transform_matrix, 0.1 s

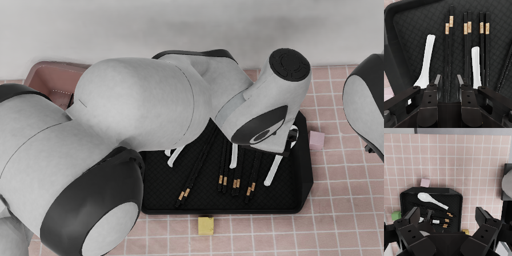R 327 -302 324, -2 0 -100, -100 2 2, 85. L 402 -167 75, -1 0 -100, 29 96 -1, 23. Camera 23 15 1026, 41 -2 -91, -6 -100 0
right matrix: -0.021 -1.000 -0.018 0.327 -1.000 0.021 0.001 -0.302 0.000 0.018 -1.000 0.324; gripper: 0.085
left matrix: -0.957 0.290 -0.008 0.402 0.290 0.957 -0.003 -0.167 0.007 -0.005 -1.000 0.075; gripper: 0.023

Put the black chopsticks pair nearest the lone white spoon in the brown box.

left matrix: -0.952 0.306 -0.003 0.405 0.306 0.952 0.003 -0.171 0.004 0.002 -1.000 0.071
